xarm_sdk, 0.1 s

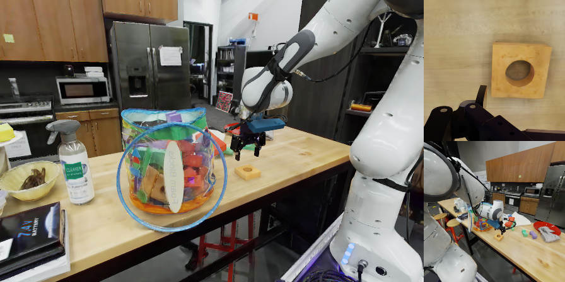R 416 -14 69, 0 1 -100, 25 97 1, 88. Camera -78 646 436, 68 -65 -34, -68 -73 2
arm.set_servo_cartesian([416.1, -14.0, 69.3, 179.3, 0.1, 165.6])
arm.set_gripper_position(848)

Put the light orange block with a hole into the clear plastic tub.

arm.set_servo_cartesian([415.2, -18.9, 66.8, 180.1, 0.7, 165.7])
arm.set_gripper_position(850)
